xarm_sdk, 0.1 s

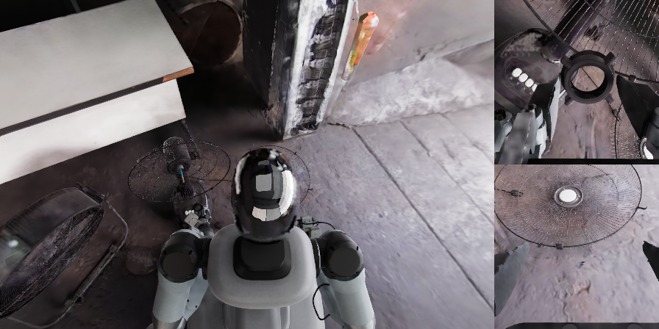R 286 -205 267, 79 13 -60, 15 -99 -3, 92. L 317 260 296, 80 28 -54, 57 -64 51, 47. Camera -190 41 1591, 50 -1 -87, -1 -100 0
right.set_servo_cartesian([285.8, -205.3, 266.7, -177.1, -52.7, 6.1])
right.set_gripper_position(850)
left.set_servo_cartesian([316.6, 260.1, 296.5, 136.3, -42.2, 74.2])
left.set_gripper_position(436)

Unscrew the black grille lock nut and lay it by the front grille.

left.set_servo_cartesian([318.3, 244.8, 265.7, 143.2, -37.3, 70.8])
left.set_gripper_position(28)
